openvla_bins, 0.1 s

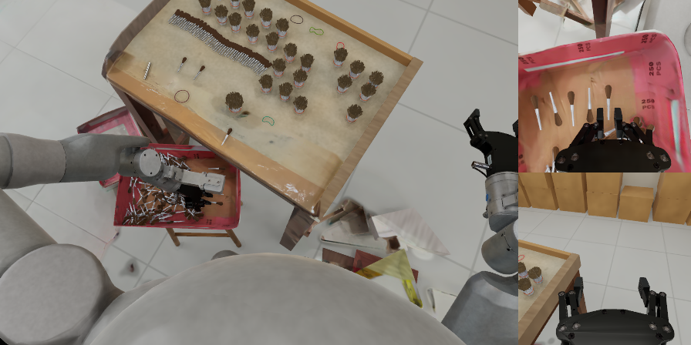R 438 -92 656, 26 -79 55, 96 26 -9, 69. L -142 71 967, 47 36 81, -17 93 -31, 14. Camera 791, 0 -32 -95

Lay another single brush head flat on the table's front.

128 128 128 128 128 128 255 130 129 130 128 128 128 45
